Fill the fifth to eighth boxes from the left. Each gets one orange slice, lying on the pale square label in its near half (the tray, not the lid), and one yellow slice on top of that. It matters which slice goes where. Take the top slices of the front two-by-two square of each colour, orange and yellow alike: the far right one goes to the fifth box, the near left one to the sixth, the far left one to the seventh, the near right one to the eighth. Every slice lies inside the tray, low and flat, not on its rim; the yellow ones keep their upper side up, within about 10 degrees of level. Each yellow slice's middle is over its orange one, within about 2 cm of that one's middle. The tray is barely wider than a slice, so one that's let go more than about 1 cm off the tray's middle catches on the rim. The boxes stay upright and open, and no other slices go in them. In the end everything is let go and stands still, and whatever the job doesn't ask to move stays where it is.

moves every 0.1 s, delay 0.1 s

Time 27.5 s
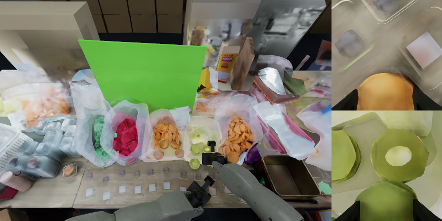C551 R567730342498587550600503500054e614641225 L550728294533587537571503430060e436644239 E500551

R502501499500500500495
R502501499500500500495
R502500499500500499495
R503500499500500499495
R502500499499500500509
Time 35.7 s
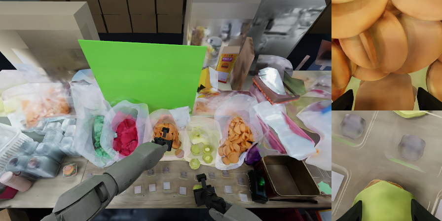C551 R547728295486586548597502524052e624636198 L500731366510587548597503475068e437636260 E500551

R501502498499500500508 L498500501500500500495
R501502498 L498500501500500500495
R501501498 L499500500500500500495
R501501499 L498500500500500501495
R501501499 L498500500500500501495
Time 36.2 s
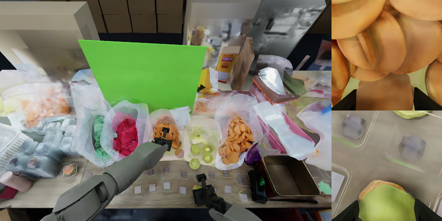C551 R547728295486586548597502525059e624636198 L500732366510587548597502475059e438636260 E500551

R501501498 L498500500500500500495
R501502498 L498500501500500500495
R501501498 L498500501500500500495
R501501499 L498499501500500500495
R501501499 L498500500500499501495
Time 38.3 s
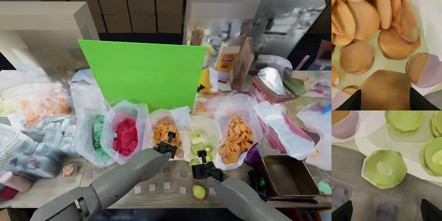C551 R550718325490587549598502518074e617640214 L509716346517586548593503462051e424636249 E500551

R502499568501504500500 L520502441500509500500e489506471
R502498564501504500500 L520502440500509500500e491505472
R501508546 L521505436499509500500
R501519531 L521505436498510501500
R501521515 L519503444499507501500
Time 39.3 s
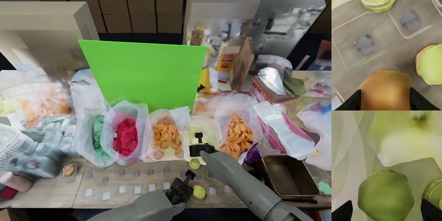C551 R550727354492587548599502513074e603643237 L528720297528586542581502441051e419640230 E500551

R502498502 L500510499
R504498504 L500504500
R503498503
R501498503
R502499501
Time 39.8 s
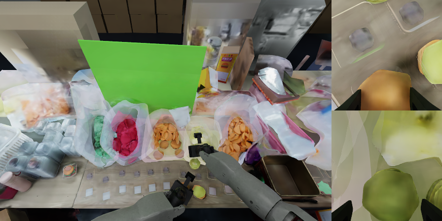C551 R550727354491587548599503513074e604642238 L528724297527587542581503442051e420641229 E500551

R502499501
R502499501
R502499501
R502499502
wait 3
L500504500
L500508499
L500511499
L500511498
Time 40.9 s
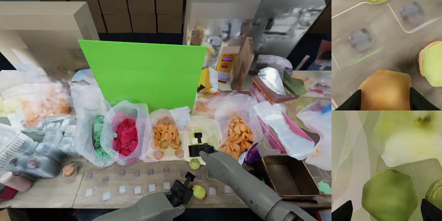C551 R550727354492587549599502513074e604642239 L528725297527586542582503442051e421641229 E500551

L500508498
L500506499
L500504499
L500502499
hold
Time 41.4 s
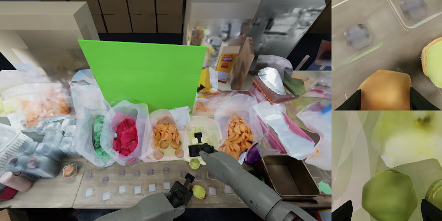C551 R550727354492587549599502513074e604642239 L528728297527586542582503442051e422642229 E500551

hold
L500501500500500500514
L500501499500500500507
hold
hold
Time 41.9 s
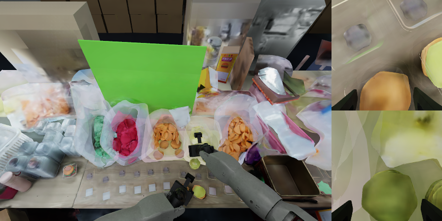C551 R550727354492587549599502513074e604642239 L528728297527586542582503442060e422642229 E500551

hold
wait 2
L499490501
L499480500
L494470507499498500517
L486466516500495501517
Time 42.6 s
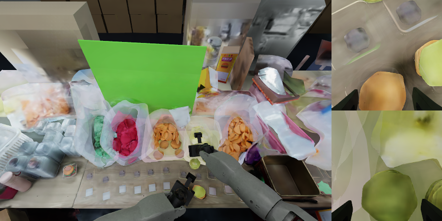C551 R550727354492587549599502513074e604642239 L529724296528586542582502442062e421641229 E500551

L469478535500490501510
L459492547500487500500
L453502554500486501500
L451505555500486502500e499499505
L454502557500486501500e503500507
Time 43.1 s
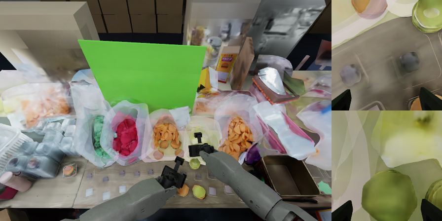C551 R550727354492587549599502513074e604642239 L513716316519586546591502458075e417639231 E500551

L455501555500486500500
L464505545499488500500
L466505544499489500500
L477513535500493500500
L485522524
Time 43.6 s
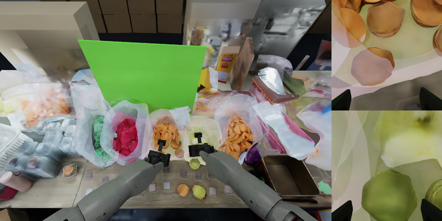C551 R550727354492587549599502513074e604642239 L493719340508587549598503479075e419639236 E500551

L494524509
L499522500
L501511500
L502503501
L500499502
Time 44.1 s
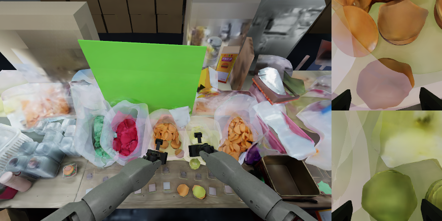C551 R550727354492587549599502513074e604642239 L491728344507587549598503480075e422639240 E500551

L500498502
L499498502
L500498502
L499499502
L499499502
L500498502
L500498502
L499499502
L499499502
L499498502
L500501506
L500505509500501500500
L500506511
L501504510501501500500
L501503507
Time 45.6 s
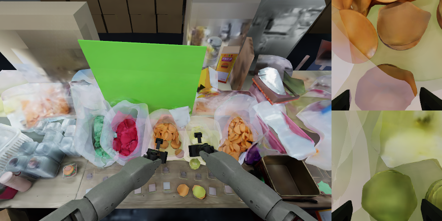C551 R550727354492587549599502513074e604642239 L491730346508587549598503479075e424639241 E500551

L501502505
L500501503
L500499502
hold
hold
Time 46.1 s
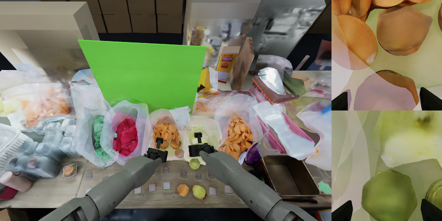C551 R550727354492587549599502513074e604642239 L491731348508587549598503479075e425639243 E500551

hold
hold
hold
hold
L500501501
L500502501
L500502501
L500502500
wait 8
L500501500
L500502500
hold
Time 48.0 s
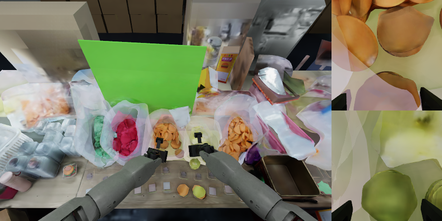C551 R550727354492587549599502513074e604642239 L491731348508587549598503479075e425639243 E500551

hold
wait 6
L500500500500500500495
L500500500500500500495
L500500500500500500495
L500500500499500500495
